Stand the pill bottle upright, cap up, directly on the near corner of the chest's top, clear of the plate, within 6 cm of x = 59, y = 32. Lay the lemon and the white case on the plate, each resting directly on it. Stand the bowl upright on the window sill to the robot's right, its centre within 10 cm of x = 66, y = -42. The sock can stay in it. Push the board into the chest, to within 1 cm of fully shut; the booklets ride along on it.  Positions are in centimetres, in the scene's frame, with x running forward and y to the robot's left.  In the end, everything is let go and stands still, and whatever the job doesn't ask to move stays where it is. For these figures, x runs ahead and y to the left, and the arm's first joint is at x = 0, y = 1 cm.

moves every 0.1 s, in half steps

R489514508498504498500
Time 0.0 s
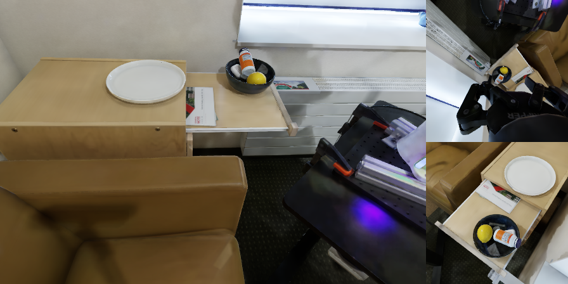C545 R588529425483598504434491425084e655438319

R477528518496508497500
R453556539493518493500
R428580557491526490500
R407600574488532488500
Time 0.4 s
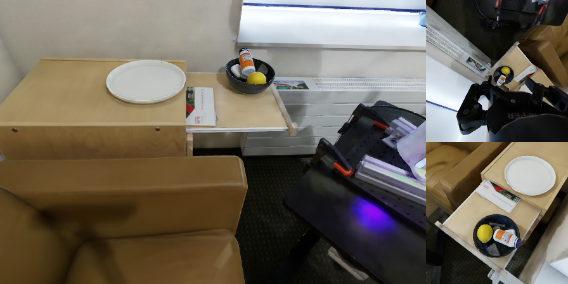C545 R583536428486599503428491431084e648435327

R397614586486534488500
R391622593486536486500
R391626597486538486500
R390626599486538486500
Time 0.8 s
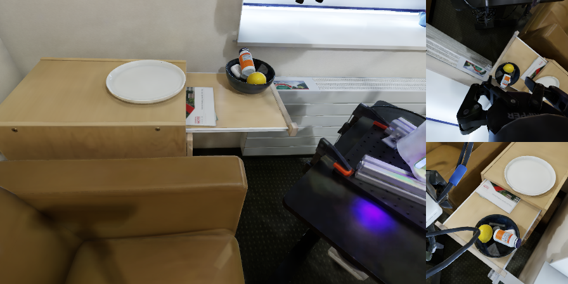C545 R570553438492600497417492445084e628434347

R390624599486538486500
R390624601486538486500
R388624601486540486500
R391620595486538486500
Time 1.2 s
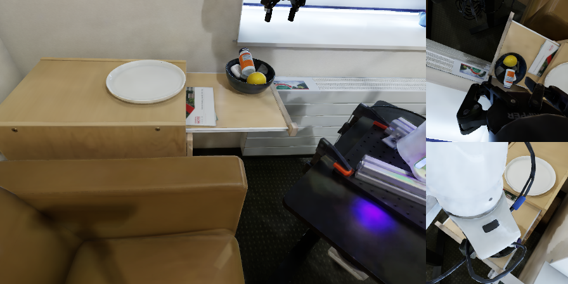C545 R555571451498600492407495463084e607443367

R396616588484536485500
R409598574486530488500
R420582566487526490500
R439558549489520492500
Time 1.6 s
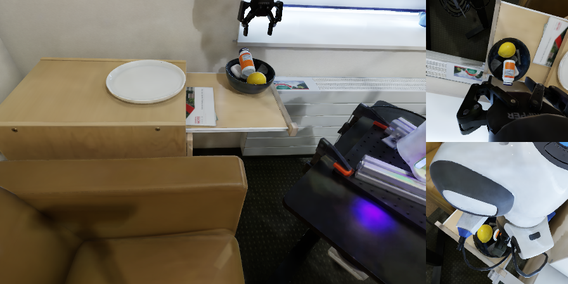C545 R544586461502599487403499476084e593457380

R454540535491516494500
R468520521492512497500
R480506511494508499500
R489498504496506501500
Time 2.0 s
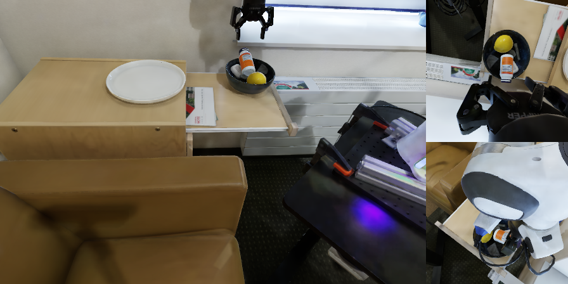C545 R540590464504599486402501480084e588464384

R494494501496504501500
R496496499496504501500
R496496497496504501500
hold
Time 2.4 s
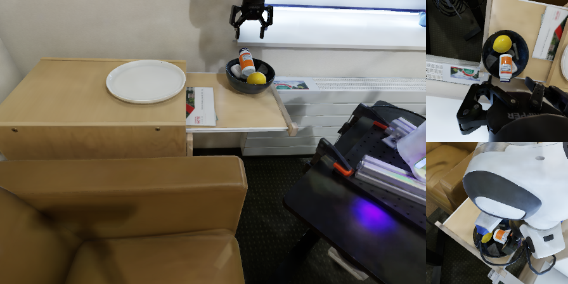C545 R539590464503599485402500481084e588464384

hold
hold
hold
hold
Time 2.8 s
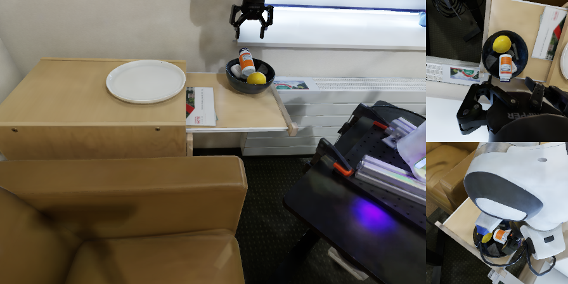C545 R539590464503599484402500482084e588464385

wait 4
R499518496
R499534494
R499556492
R499570492
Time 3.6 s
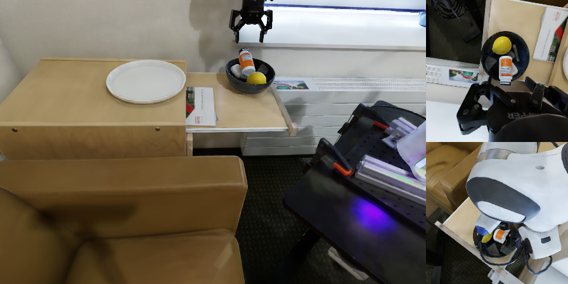C545 R539594462504598482402500482084e587466386

R499570496
R498562498
R500554500
R500548500
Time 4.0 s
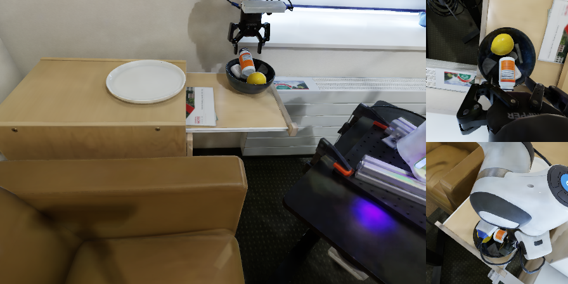C545 R539603461504598482401501483084e585470387

R500540502
R500536502
R500528502
R499524504
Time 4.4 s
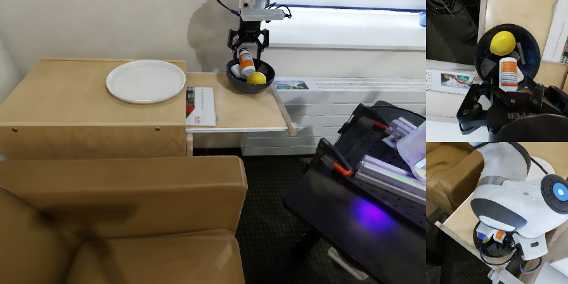C545 R539608460504598482401501483084e584473388

R499516504
R499510506
R499504506
R499502506
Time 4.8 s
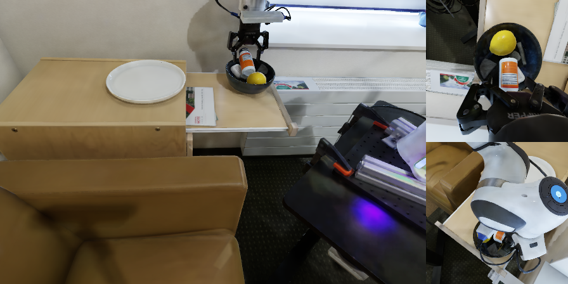C545 R539609460504598482401501483084e584473389

R499502506504498503460
R499502506504498503460
R501504504504498503460
R502504502504498503460
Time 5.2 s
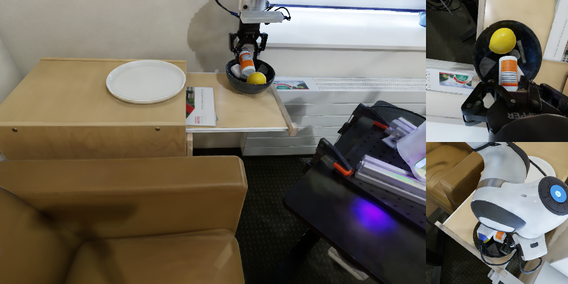C545 R539609461503599483401500483058e584473389

R504504499502498500460
R505502495500498500460
R503500494500500500460
R503500494500500500460
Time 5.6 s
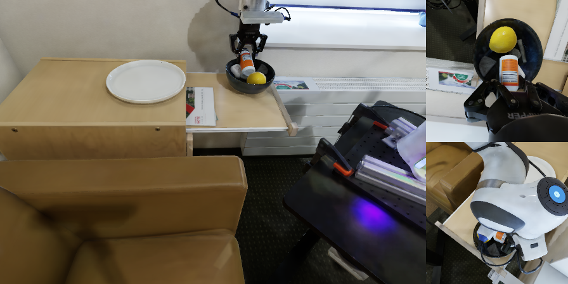C545 R539610462503599484402500483050e584473389

R503500494500500500460
R503500494
R503500494
R503500494
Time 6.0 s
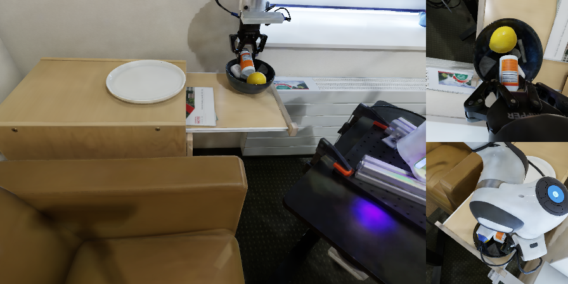C545 R539610461503599484402500483050e584473389

R503500494
R503484494
R503470494
R503442496
R500414500
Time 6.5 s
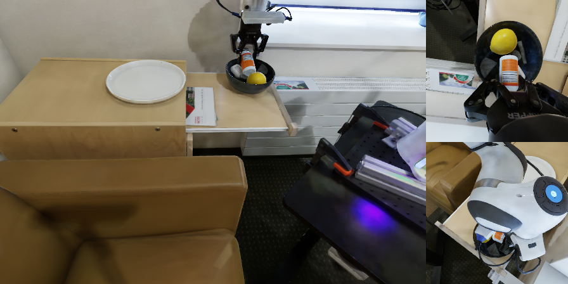C545 R539608461502599484401500483050e585471388

R498398502
R502392500
R506410499
R510430500499500494490
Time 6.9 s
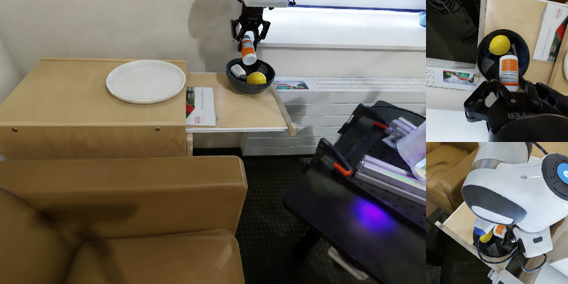C545 R538597461500599484401497483050e587466385

R512454500499500492490
R512470502499498492490
R512478504501498492490
R510480504501498492490
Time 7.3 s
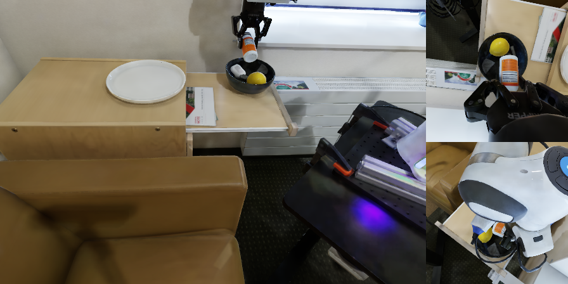C545 R538595460500599483401497483050e588464384

R509478506501498492490
R507476507501498492490
R505478507501500494490
R501482506
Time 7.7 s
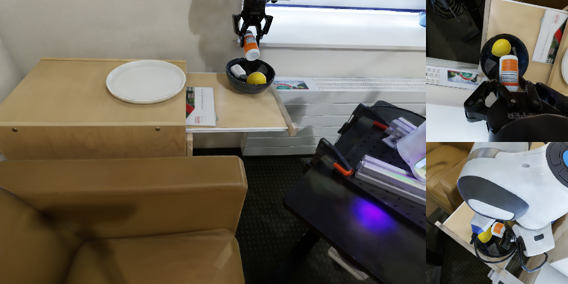C545 R539592460502599483402499482050e588463384

R499490506
R499498506
R497504506
R497506504
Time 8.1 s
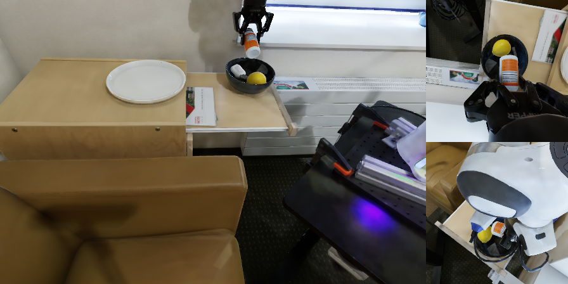C545 R540591460503599483402500483050e589463383

R497506504
R497506504
R497506504
R497506504
R497506504
R500504502
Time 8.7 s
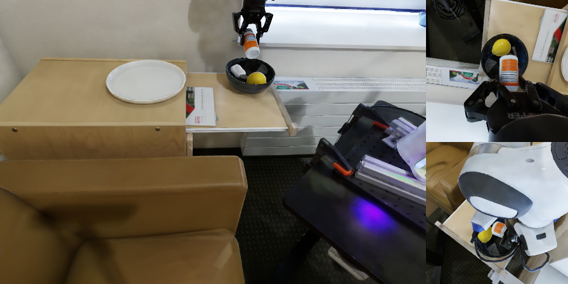C545 R539592461503599484402500483050e588463383

hold
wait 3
R488498488506498501490
R478498476512498504490
R453494452525496508490
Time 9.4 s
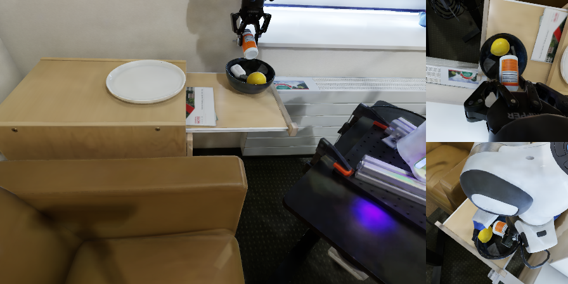C545 R537592460502599486402500482050e587463382

R437492427537494512490
R426486398544492513490
R423480380548490516490
R426474374550490518490
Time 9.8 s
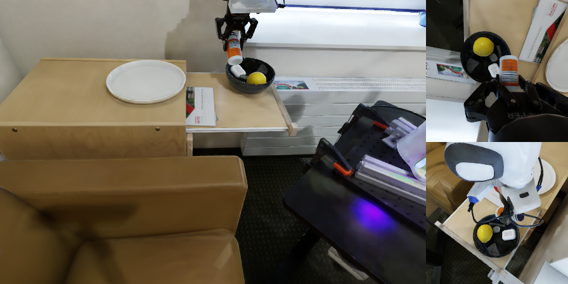C545 R522593450497600508403499478050e583458371

R431472375552490519490
R435472378552490519490
R435472380549490520490
R431474381549488522490
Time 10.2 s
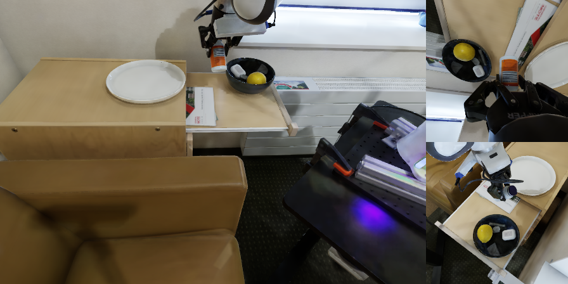C545 R508590432489593534404498472050e578456352

R428478385549488522490
R425484392549488520490
R417488399551488521490
R412488406555488521490
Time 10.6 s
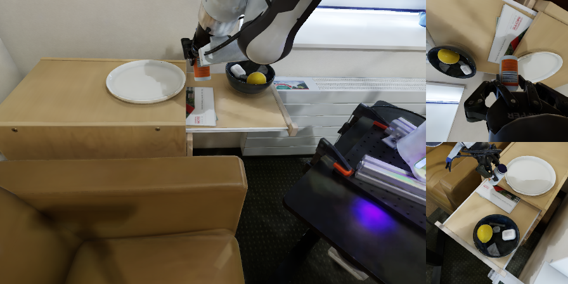C545 R495587413479582553406497466050e571463323

R409488414557488522490
R410490422559486522490
R405490427563486523490
R413518447553488521490
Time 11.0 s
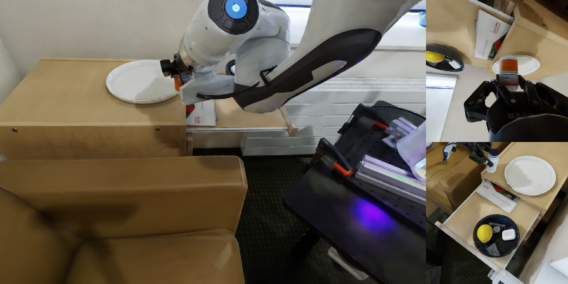C545 R482587397469565570408499461050e570484293

R427544464544490517490
R455564492531494511490
R475568516519498505490
R488558524510500504490
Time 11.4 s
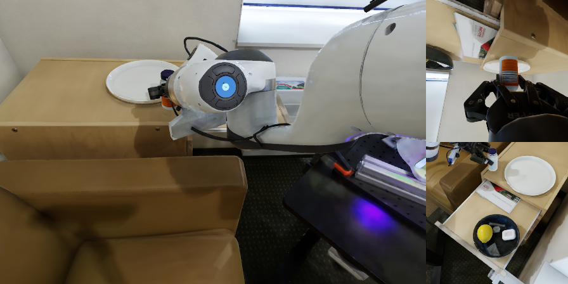C545 R475596391463552577410500457050e573508281

R496548522
R499540516
R502534514
R504526513
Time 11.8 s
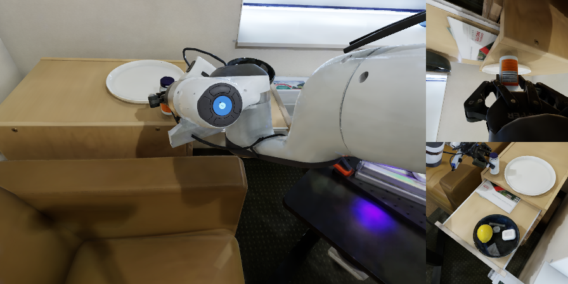C545 R474601392463550578410501457050e572515281

R504518513
R506512511
R508510511
R508510511
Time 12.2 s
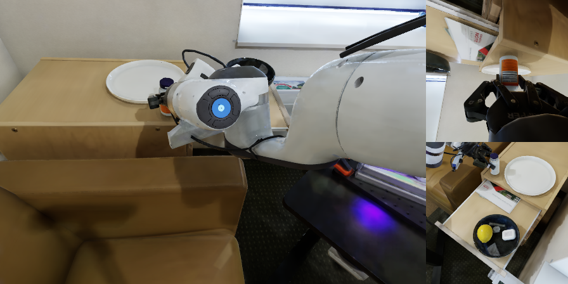C545 R474602393462549578410500457050e572516281

R508510511
R509508510496502499534
R505506505498500498534
R502502500498498498534
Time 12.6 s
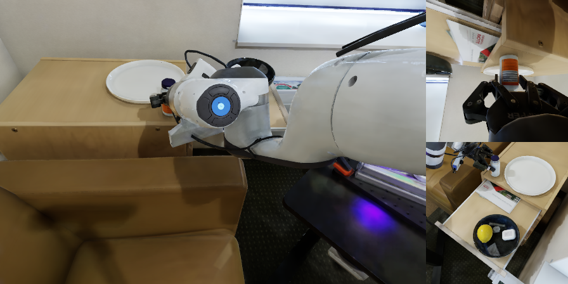C545 R475603394464550579409499459060e571517282

R499500496498498498528
R499500496498498498519
R499502496498498500510
hold
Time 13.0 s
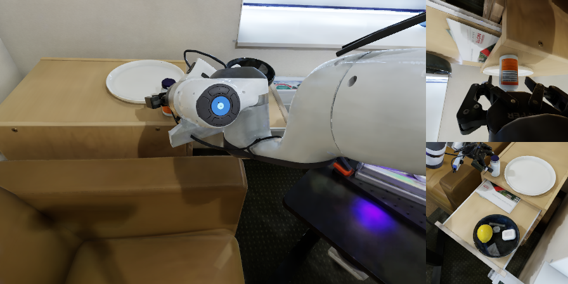C545 R475603394464550578409500458084e571516282

hold
hold
hold
hold
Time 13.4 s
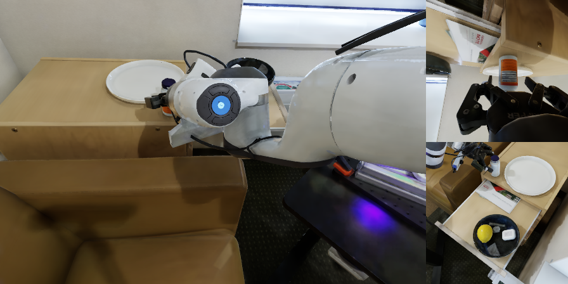C545 R474603394463551578409500458084e571516282

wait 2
R504500501
R504498501
R504498501
R504498501
R504498501
R504498501
hold
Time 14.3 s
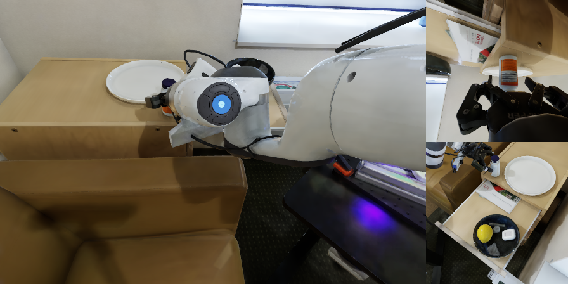C545 R474603394463551578409499458084e571516282

hold
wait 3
R504480490
R509462483
R515432472
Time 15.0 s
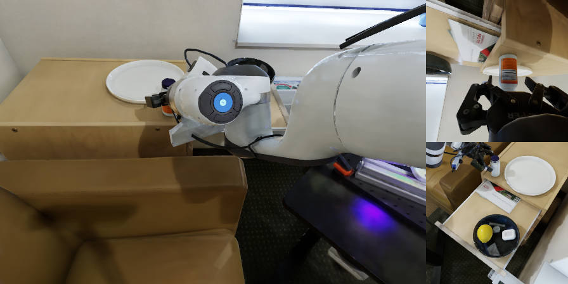C545 R475601393463551577410499457084e572513282

R518408462
R535402469496500497500
R552408480491502494500
R582442518478502486500
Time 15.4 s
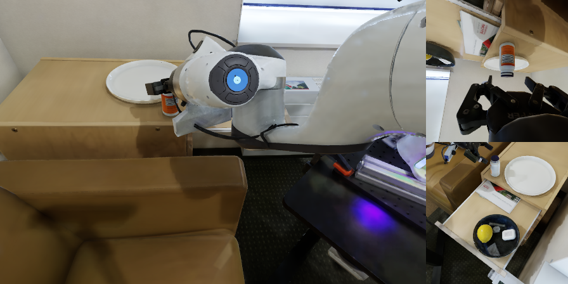C545 R479589389463552576410499456084e575502279

R601472549467502480500
R614496572457500479500
R614510582449500477500
R611514579445498479500
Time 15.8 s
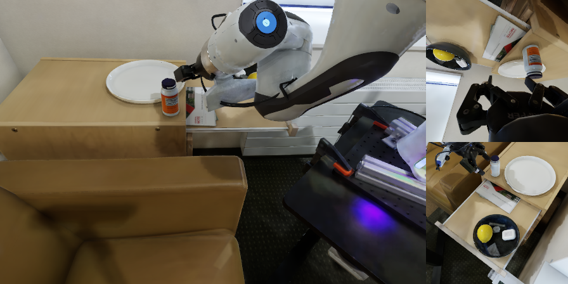C545 R497590401471568568410504457084e572480295

R605508574442498480500
R602502570444498485500
R602498570444498485500
R598498567450498486500
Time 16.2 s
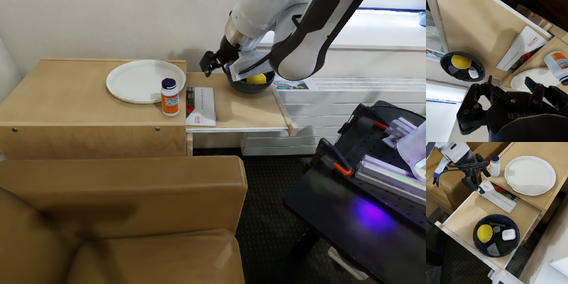C545 R513593413479586547410502456084e574458329

R577494551462500488500
R577498551466502486500
R565504535474502486500
R578520541473502481500
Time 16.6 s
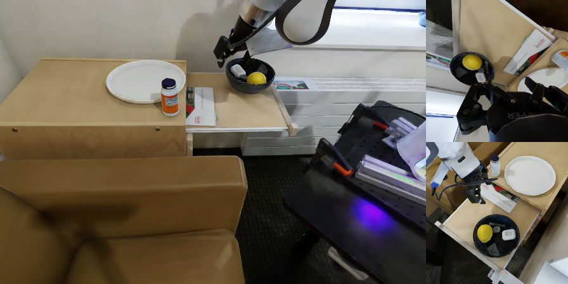C545 R522591421481593532411497454084e586448352

R571522538477502480500
R590530557469504477500
R600534569466506474500
R609538577460506473500
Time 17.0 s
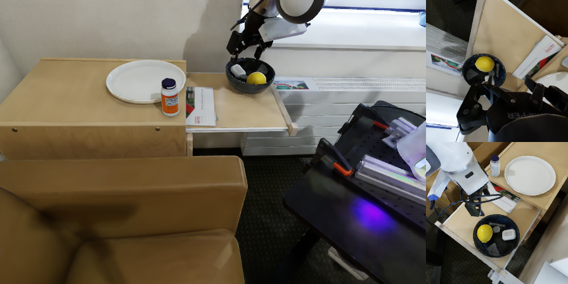C545 R533592429488597520412499452084e595446363

R598538569462506475500
R584540554465506480500
R557540534470508483500
R539544519476508486500
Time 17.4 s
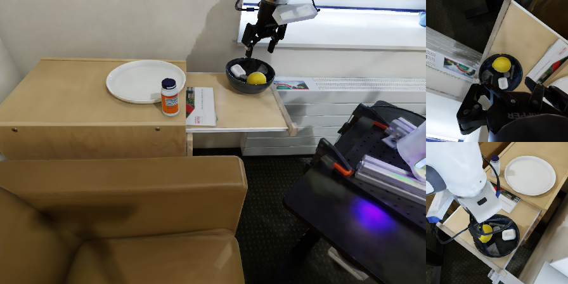C545 R545591439496600507412500452084e601446370

R523546506482508489500
R516548501485508491500
R515546496487510492500
R515544496487510492500
